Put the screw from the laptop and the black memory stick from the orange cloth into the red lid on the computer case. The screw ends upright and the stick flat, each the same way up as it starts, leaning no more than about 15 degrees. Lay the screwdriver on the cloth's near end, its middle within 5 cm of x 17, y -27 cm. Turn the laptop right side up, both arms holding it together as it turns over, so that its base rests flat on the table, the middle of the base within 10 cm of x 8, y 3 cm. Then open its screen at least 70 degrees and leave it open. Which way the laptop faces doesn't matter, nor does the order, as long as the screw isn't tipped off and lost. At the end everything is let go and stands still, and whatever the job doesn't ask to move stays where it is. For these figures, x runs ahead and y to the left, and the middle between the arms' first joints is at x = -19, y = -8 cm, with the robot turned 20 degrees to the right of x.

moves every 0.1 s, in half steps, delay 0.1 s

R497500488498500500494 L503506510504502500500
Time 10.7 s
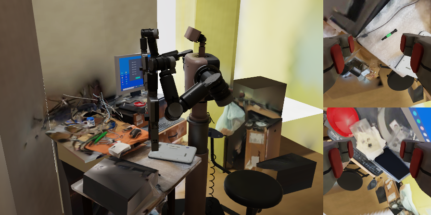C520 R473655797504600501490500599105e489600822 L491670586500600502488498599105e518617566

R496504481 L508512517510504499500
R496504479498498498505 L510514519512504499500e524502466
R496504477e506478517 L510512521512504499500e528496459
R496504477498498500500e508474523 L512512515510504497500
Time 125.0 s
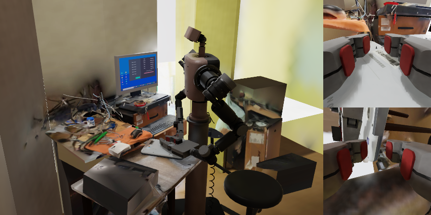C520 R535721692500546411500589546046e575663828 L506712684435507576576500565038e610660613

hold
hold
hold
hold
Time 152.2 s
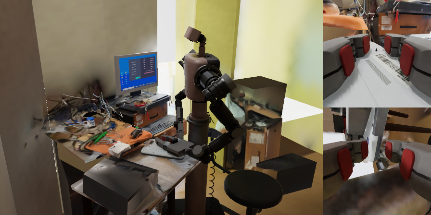C520 R535721692500546411500589546045e575663828 L499715692435506576576500565038e604663613

hold
hold
hold
hold
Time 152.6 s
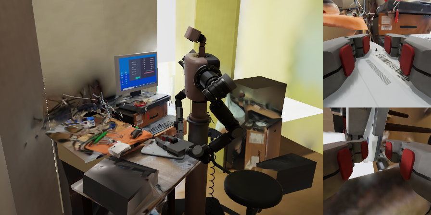C520 R535721692500546411500589546044e575663828 L499715692435506576576500565038e604663613

hold
hold
hold
hold
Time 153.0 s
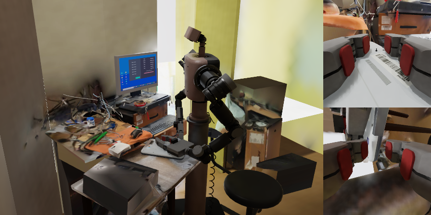C520 R535721692500546411500589546044e575663828 L499715692435506576576500565038e604663613

hold
hold
hold
hold
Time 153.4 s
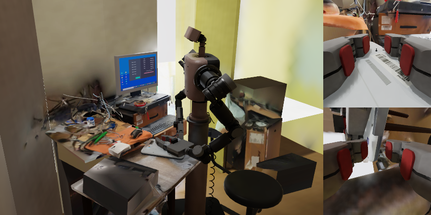C520 R535721692500546411500589546044e575663828 L499715692435506576576500565038e604663613

hold
hold
hold
hold
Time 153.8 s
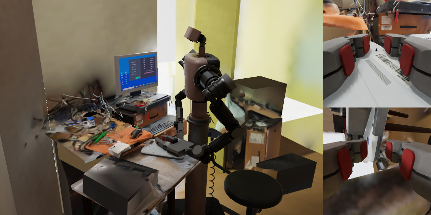C520 R535721692500546411500589546044e575663828 L499715692435506576576500565038e604663613

hold
hold
hold
hold
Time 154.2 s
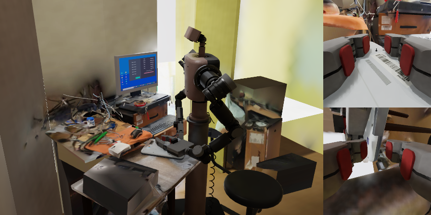C520 R535721692500546411500589546046e575663828 L499715692435506576576500565038e604663613

hold
hold
hold
hold
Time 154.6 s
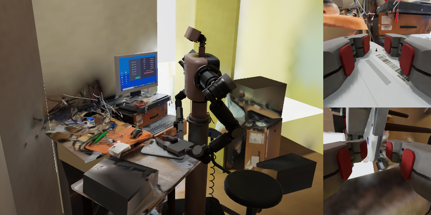C520 R535721692500546411500589546045e575663828 L499715692435506576576500565038e604663613

hold
hold
hold
hold
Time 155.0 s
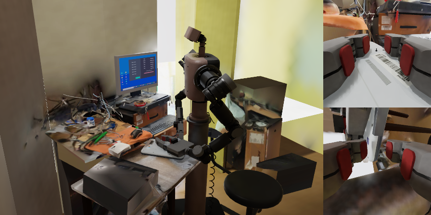C520 R535721692500546411500589546046e575663828 L499715692435506576576500565038e604663613

hold
hold
L500500500500500500484
L500500500500500500484
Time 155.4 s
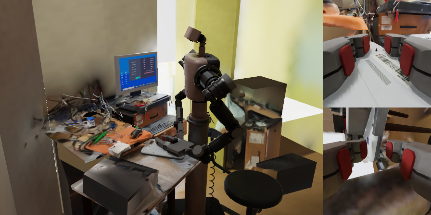C520 R535721692500546411500589546046e575663828 L499715692435506576576500565031e604663613

hold
hold
hold
hold
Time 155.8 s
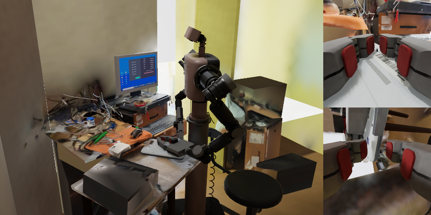C520 R535721692500546411500589546046e575663828 L499715692435506576576500565021e604663613

hold
hold
hold
hold
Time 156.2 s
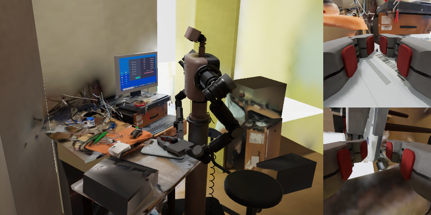C520 R535721692500546411500589546046e575663828 L499715692435506576576500565020e604663613

hold
hold
hold
hold
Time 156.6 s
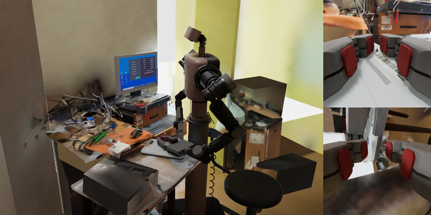C520 R535721692500546411500589546046e575663828 L499715692435506576576500565021e604663613

hold
hold
hold
hold
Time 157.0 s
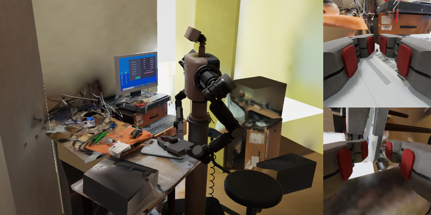C520 R535721692500546411500589546045e575663828 L499715692435506576576500565019e604663613

hold
hold
hold
hold
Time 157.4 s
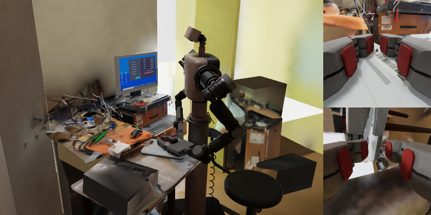C520 R535721692500546411500589546043e575663828 L499715692435506576576500565021e604663613

hold
hold
hold
hold
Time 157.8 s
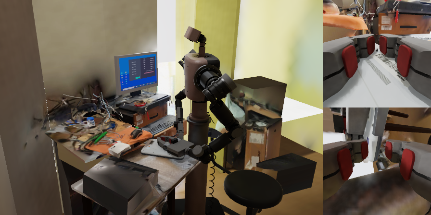C520 R535721692500546411500589546044e575663828 L499715692435506576576500565020e604663613

hold
hold
hold
hold
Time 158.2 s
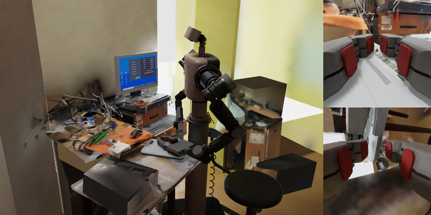C520 R535721692500546411500589546044e575663828 L499715692435506576576500565021e604663613

hold
hold
hold
hold
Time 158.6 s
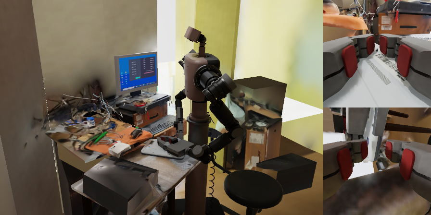C520 R535721692500546411500589546044e575663828 L499715692435506576576500565020e604663613

hold
hold
hold
hold
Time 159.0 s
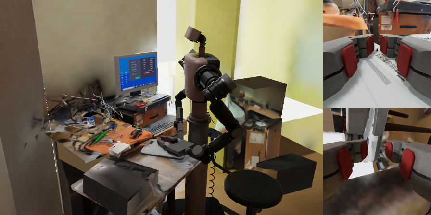C520 R535721692500546411500589546045e575663828 L499715692435506576576500565020e604663613

hold
hold
hold
hold
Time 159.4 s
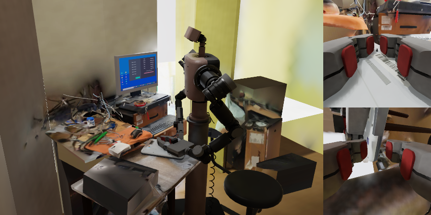C520 R535721692500546411500589546046e575663828 L499715692435506576576500565021e604663613

L500500500500500500491
L500500500500500500490
hold
hold
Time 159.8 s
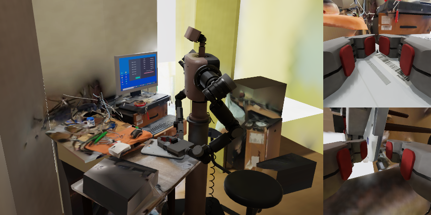C520 R535721692500546411500589546045e575663828 L499715692435506576576500565009e604663613

hold
hold
hold
hold
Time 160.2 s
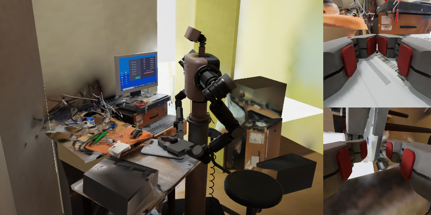C520 R535721692500546411500589546046e575663828 L499715692435506576576500565010e604663613

hold
hold
hold
hold
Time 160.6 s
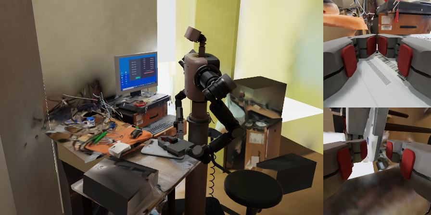C520 R535721692500546411500589546046e575663828 L499715692435506576576500565010e604663613

hold
hold
hold
hold
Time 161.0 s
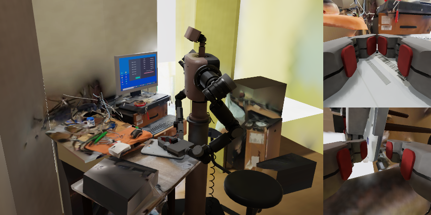C520 R535721692500546411500589546046e575663828 L499715692435506576576500565010e604663613

hold
hold
hold
hold
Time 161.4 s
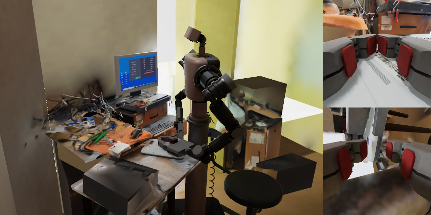C520 R535721692500546411500589546046e575663828 L499715692435506576576500565010e604663613

hold
hold
hold
hold
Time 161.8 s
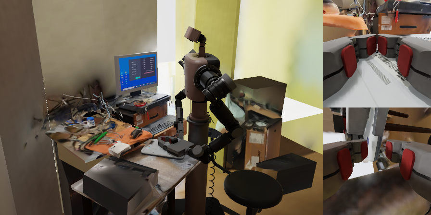C520 R535721692500546411500589546046e575663828 L499715692435506576576500565010e604663613

hold
hold
hold
hold
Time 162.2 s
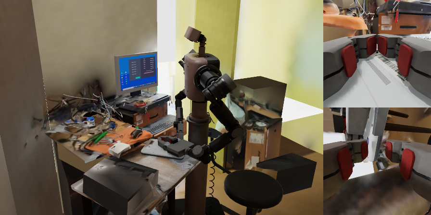C520 R535721692500546411500589546045e575663828 L499715692435506576576500565010e604663613

hold
hold
hold
hold
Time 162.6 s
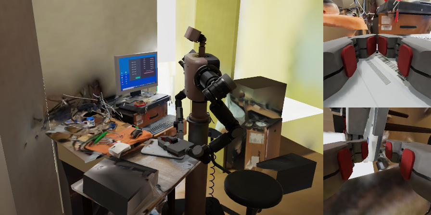C520 R535721692500546411500589546045e575663828 L499715692435506576576500565010e604663613

hold
hold
hold
hold
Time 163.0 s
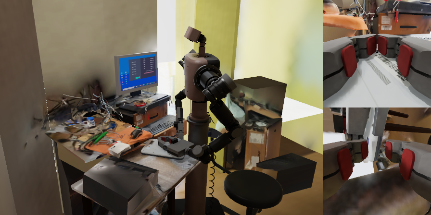C520 R535721692500546411500589546044e575663828 L499715692435506576576500565010e604663613

hold
hold
hold
hold
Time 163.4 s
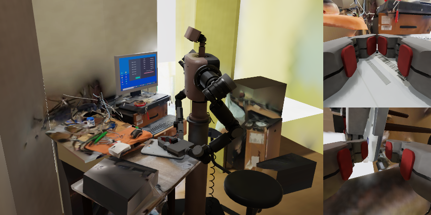C520 R535721692500546411500589546044e575663828 L499715692435506576576500565010e604663613

hold
hold
L500498500
L500494500
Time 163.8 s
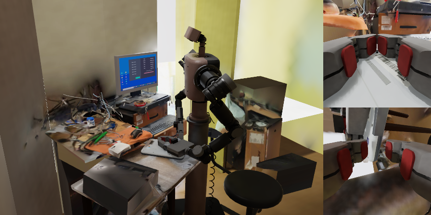C520 R535721692500546411500589546044e575663828 L499715692435506576576500565010e605663613

L500492500
L500488500
L500492500
hold
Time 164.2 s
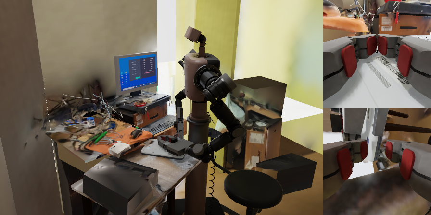C520 R535721692500546411500589546045e575663828 L499713692435506576576500565010e606663614

hold
hold
hold
hold
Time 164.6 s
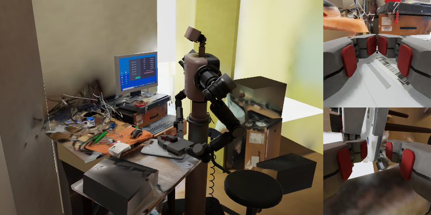C520 R535721692500546411500589546046e575663828 L499713692435506576576500565010e606663614

hold
hold
hold
hold
